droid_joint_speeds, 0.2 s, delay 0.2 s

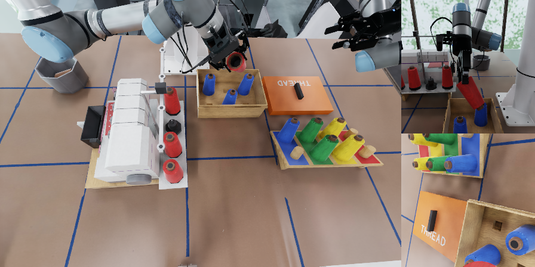R joints 22 -36 95 -67 111 75, 324 188 266, -2 63 -78, 20 -76 -62, 64. L joints -74 -86 -94 -237 -151 -53, 309 486 357, -2 -93 -38, -100 3 0, 70. Camera 801 6 705, -41 7 -91, 6 100 5

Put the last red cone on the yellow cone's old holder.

[-0.05, 0.10, -0.15, 0.26, -0.03, 1.57, 0.73, 0.00, 0.00, 0.00, 0.00, 0.00, 0.00, 0.20]
